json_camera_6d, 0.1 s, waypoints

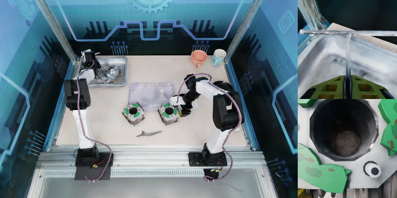R 169 61 996, -46 58 67, -33 -82 48, 72. L -396 -248 1147, -35 -39 85, 91 -36 21, 7. Camera 960, -1 -50 -86
{"right": {"position": [0.169, 0.061, 0.996], "rotation": [-0.823, 0.000, -0.568, -0.328, -0.816, 0.475], "gripper": 0.072}, "left": {"position": [-0.396, -0.248, 1.147], "rotation": [-0.229, -0.848, -0.478, 0.908, -0.363, 0.208], "gripper": 0.007}}

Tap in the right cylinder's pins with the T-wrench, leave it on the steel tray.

{"right": {"position": [0.169, 0.061, 0.996], "rotation": [-0.824, -0.005, -0.566, -0.327, -0.812, 0.484], "gripper": 0.047}, "left": {"position": [-0.405, -0.241, 1.169], "rotation": [-0.249, -0.825, -0.508, 0.889, -0.403, 0.217], "gripper": 0.000}}
